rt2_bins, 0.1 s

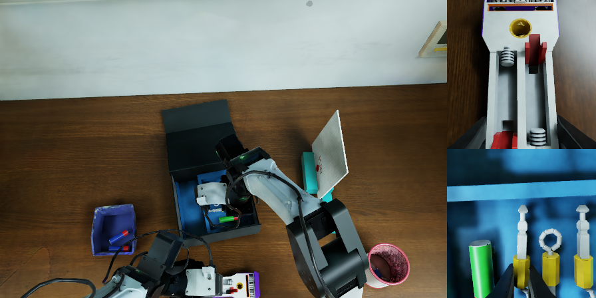R 374 -16 33, -4 25 -97, 99 10 -1, 10. L 185 40 20, -2 -63 -77, -100 1 1, 44. Camera 60 -7 941, 47 0 -88, -3 -100 -1

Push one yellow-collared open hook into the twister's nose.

0 133 130 140 131 122 127 255 128 128 128 128 128 128 181
